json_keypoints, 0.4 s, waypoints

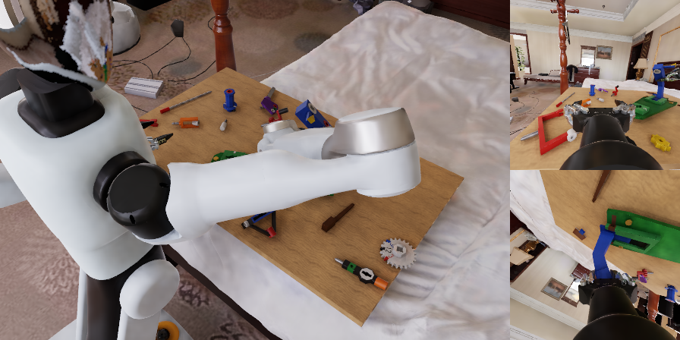R 595 -130 262, 87 18 -46, -41 78 -48, 48. L 340 286 198, 99 -3 -13, -2 -100 9, 101. Camera -198 -616 1003, 52 49 -70, 69 -72 0
{"right": {"points": [490.8, -151.9, 317.5, 609.1, -156.6, 278.2, 581.0, -104.0, 245.9]}, "left": {"points": [220.7, 290.0, 213.4, 338.4, 225.8, 203.7, 340.9, 346.3, 192.3]}}

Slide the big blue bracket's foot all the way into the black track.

{"right": {"points": [491.9, -145.5, 316.7, 601.0, -136.2, 266.3, 592.6, -119.0, 256.0]}}
